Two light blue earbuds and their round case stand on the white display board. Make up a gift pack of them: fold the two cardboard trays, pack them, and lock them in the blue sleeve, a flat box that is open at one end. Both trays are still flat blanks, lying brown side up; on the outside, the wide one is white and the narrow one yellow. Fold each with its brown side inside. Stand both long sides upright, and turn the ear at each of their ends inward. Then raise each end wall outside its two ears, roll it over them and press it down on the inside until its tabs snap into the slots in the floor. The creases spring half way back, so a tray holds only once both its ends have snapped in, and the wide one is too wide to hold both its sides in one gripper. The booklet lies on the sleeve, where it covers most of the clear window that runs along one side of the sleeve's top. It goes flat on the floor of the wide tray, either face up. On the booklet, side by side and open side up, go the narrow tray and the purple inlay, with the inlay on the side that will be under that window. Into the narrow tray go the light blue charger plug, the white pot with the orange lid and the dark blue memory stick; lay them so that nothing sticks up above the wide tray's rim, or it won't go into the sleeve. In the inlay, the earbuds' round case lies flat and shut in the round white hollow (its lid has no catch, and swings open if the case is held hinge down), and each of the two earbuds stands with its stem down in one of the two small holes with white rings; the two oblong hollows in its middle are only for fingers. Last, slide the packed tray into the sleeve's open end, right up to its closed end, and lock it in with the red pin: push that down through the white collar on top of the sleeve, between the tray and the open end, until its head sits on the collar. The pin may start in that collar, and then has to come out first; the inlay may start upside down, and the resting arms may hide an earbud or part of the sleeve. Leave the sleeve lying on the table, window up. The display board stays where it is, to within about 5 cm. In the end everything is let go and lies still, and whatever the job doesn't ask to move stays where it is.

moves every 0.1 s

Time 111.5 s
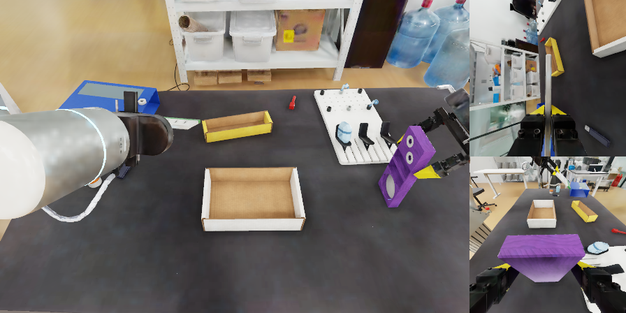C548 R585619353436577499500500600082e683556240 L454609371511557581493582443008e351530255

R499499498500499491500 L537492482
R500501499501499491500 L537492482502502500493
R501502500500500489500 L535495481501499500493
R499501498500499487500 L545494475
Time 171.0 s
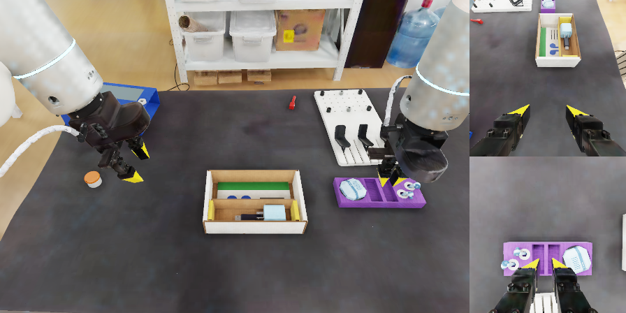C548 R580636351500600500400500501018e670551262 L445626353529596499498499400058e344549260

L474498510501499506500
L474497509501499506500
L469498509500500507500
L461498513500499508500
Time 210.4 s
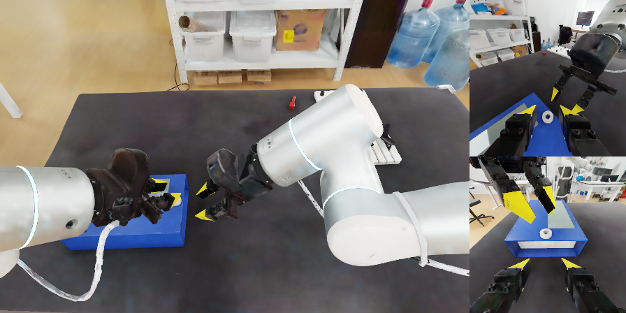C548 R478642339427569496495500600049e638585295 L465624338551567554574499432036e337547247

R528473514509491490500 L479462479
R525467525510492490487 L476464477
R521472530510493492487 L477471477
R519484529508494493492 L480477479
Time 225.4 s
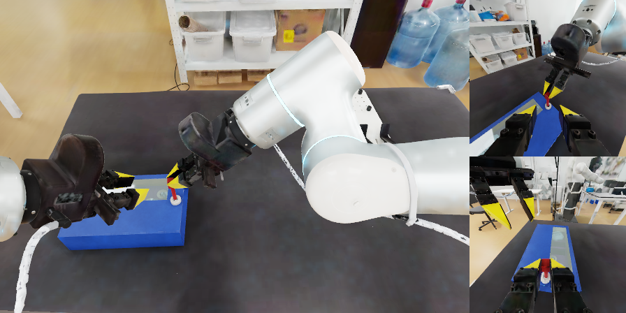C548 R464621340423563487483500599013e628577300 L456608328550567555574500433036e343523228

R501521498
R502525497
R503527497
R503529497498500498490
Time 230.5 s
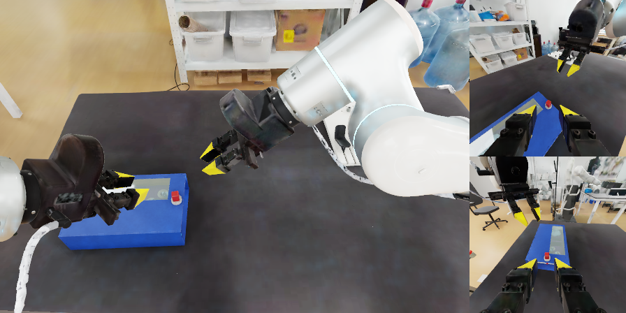C548 R482611342424563486483501599027e643573293 L456608328550567555574500433036e343523228

done
